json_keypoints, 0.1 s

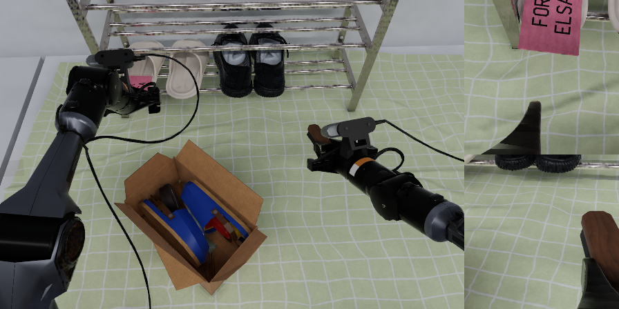R 423 -158 157, 79 27 -55, 25 -96 -10, 24. L 528 252 177, 52 -1 -85, 3 -100 4, 85. Camera 6 50 777, 54 -2 -84, -3 -100 0
{"right": {"points": [328.2, -189.9, 223.2, 417.8, -136.6, 159.8, 428.9, -179.2, 155.2]}, "left": {"points": [464.9, 253.6, 278.8, 529.5, 199.4, 178.5, 526.3, 304.4, 174.8]}}

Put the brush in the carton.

{"right": {"points": [307.7, -181.8, 251.8, 396.7, -136.5, 184.5, 402.6, -155.5, 182.4]}, "left": {"points": [492.7, 271.0, 257.9, 556.0, 214.8, 157.7, 558.1, 320.9, 155.7]}}
